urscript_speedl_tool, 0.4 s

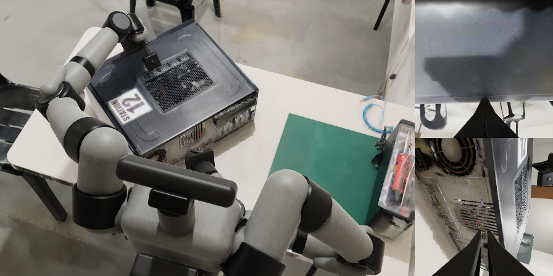R -42 1056 587, -38 46 81, -9 -88 46, 6. L -224 1057 961, -25 90 35, -82 0 -57, 0. Camera 1242, 0 86 51, 100 0 0

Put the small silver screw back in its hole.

speedl(in_tool([0.108, -0.039, 0.083, -0.97, 0.38, -0.11]), a=5) # right
rq_move(244) # right
speedl(in_tool([-0.001, 0.000, -0.002, 0.00, 0.00, 0.00]), a=5) # left
rq_move(255) # left
